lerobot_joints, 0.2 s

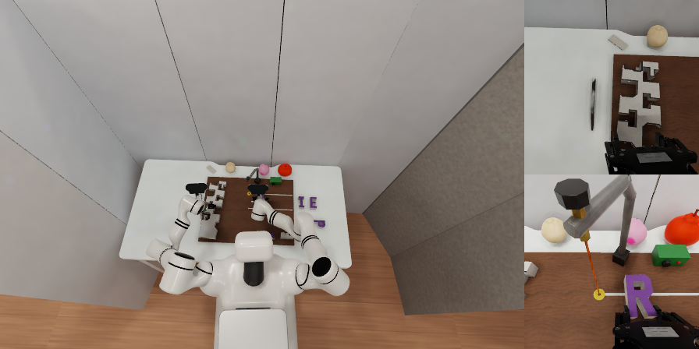R joints 69 126 -136 -45 17 60 77, 469 -12 52, 54 -2 -84, -2 -100 1, 42. L joints -22 -103 98 97 -27 -87 -31, 386 267 107, 35 2 -94, 7 -100 0, 61. Camera -140 -18 1452, 48 0 -88, 3 -100 1
{"right_j1.pos": 68.6, "right_j2.pos": 125.9, "right_j3.pos": -135.8, "right_j4.pos": -45.5, "right_j5.pos": 16.9, "right_j6.pos": 60.3, "right_j7.pos": 77.4, "right_grip.pos": 68, "left_j1.pos": -21.6, "left_j2.pos": -102.8, "left_j3.pos": 98.4, "left_j4.pos": 97.2, "left_j5.pos": -26.7, "left_j6.pos": -87.3, "left_j7.pos": -31.0, "left_grip.pos": 99}

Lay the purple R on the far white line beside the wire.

{"right_j1.pos": 72.7, "right_j2.pos": 127.7, "right_j3.pos": -137.7, "right_j4.pos": -39.4, "right_j5.pos": 20.5, "right_j6.pos": 57.0, "right_j7.pos": 78.4, "right_grip.pos": 48, "left_j1.pos": -21.6, "left_j2.pos": -102.8, "left_j3.pos": 98.4, "left_j4.pos": 97.2, "left_j5.pos": -26.7, "left_j6.pos": -87.3, "left_j7.pos": -31.0, "left_grip.pos": 100}
